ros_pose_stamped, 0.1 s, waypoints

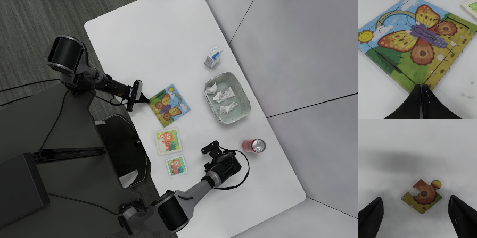R 402 -257 41, -3 -1 -100, 98 18 -3, 72. L 226 119 16, 55 -47 -69, -64 -77 0, 0. Camera 275 -124 1032, 5 10 -99, 91 -40 1
right_pose: {position: {x: 0.4015, y: -0.2568, z: 0.0410}, orientation: {x: -0.642, y: -0.767, z: 0.010, w: 0.008}}
right_gripper: {position: 0.0721}
left_pose: {position: {x: 0.2256, y: 0.1193, z: 0.0162}, orientation: {x: 0.864, y: -0.315, z: 0.370, w: 0.134}}
left_gripper: {position: 0.0000}

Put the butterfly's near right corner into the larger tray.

right_pose: {position: {x: 0.4069, y: -0.2630, z: 0.0360}, orientation: {x: -0.623, y: -0.782, z: 0.005, w: 0.001}}
right_gripper: {position: 0.0720}
left_pose: {position: {x: 0.2240, y: 0.1200, z: 0.0142}, orientation: {x: 0.865, y: -0.320, z: 0.362, w: 0.134}}
